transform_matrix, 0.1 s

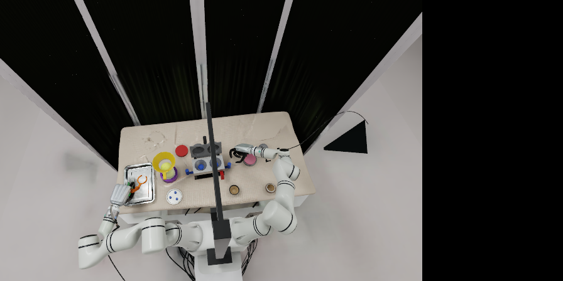R 446 -151 66, -46 70 -55, 83 56 2, 35, tips -17 88 122, -34 116 149, -43 76 115, -55 77 96, -72 81 90. L 290 428 125, 36 -50 -78, 82 -24 53, 17, tips 8 88 114, 30 106 149, 28 82 89, 43 83 79, 60 85 70. Camera -151 24 1340, 51 -3 -86, -9 -100 -2
right matrix: -0.323 0.825 -0.464 0.446 0.441 0.565 0.697 -0.151 0.837 0.020 -0.546 0.066; gripper: 0.035; thumb: -0.017 0.088 0.122; index: -0.034 0.116 0.149; middle: -0.043 0.076 0.115; ring: -0.055 0.077 0.096; little: -0.072 0.081 0.090
left matrix: 0.452 0.815 0.362 0.290 0.831 -0.237 -0.503 0.428 -0.324 0.528 -0.785 0.125; gripper: 0.017; thumb: 0.008 0.088 0.114; index: 0.030 0.106 0.149; middle: 0.028 0.082 0.089; ring: 0.043 0.083 0.079; little: 0.060 0.085 0.070

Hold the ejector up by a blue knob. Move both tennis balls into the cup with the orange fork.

right matrix: -0.323 0.824 -0.466 0.446 0.441 0.566 0.696 -0.151 0.837 0.019 -0.547 0.066; gripper: 0.041; thumb: -0.016 0.088 0.122
left matrix: 0.439 0.817 0.374 0.287 0.855 -0.252 -0.453 0.421 -0.276 0.519 -0.809 0.096; gripper: 0.000; thumb: 0.009 0.088 0.115; index: 0.030 0.105 0.149
